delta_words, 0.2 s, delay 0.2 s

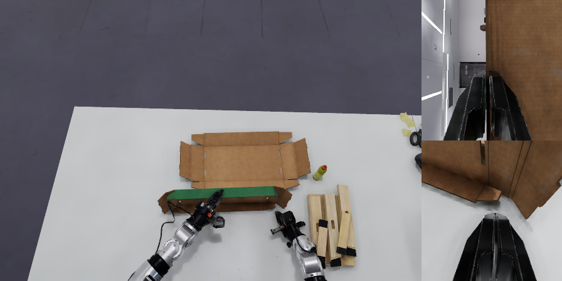R 216 1126 271, -34 53 78, 92 1 39, 0. L 15 982 304, 63 3 77, 1 100 -4, 3. Camera 1137, -2 89 45, 100 2 0

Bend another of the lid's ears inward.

R left 13 up 4 away 19 tipaway 0 L down 8 near 1 tipnear 2 close 3
